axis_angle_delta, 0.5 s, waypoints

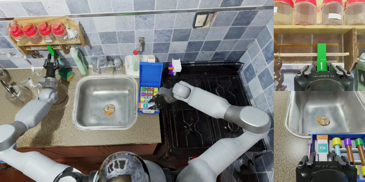R 445 -109 37, 7 57 -82, 99 -11 1, 40. L 756 484 231, 99 0 16, 0 -100 0, 26. Camera 21 -42 1143, 43 1 -90, -3 -100 -2

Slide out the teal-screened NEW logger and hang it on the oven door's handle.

right position: 0.1 1.0 -1.2; rotation: 0.94 0.00 0.35 0.2; gripper: 4.1
left position: 0.4 0.1 -0.4; rotation: 0.33 0.53 0.78 0.2; gripper: 0.0
